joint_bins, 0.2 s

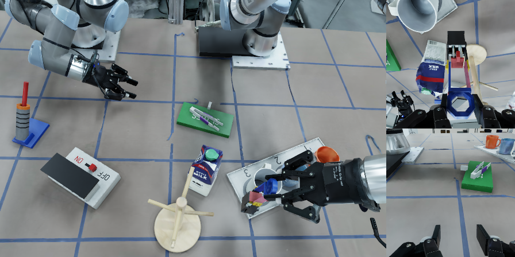R joints 63 -84 152 -120 -39 -136, 299 -144 51, 1 87 -50, 100 -1 0, 56. L joints -79 -128 -53 -107 53 -60, 726 206 272, -15 -65 -74, 97 -22 0, 39. Camera 881 -1 772, -51 8 -86, 2 100 8

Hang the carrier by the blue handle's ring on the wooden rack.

128 128 128 128 128 128 161 118 114 145 134 125 113 0
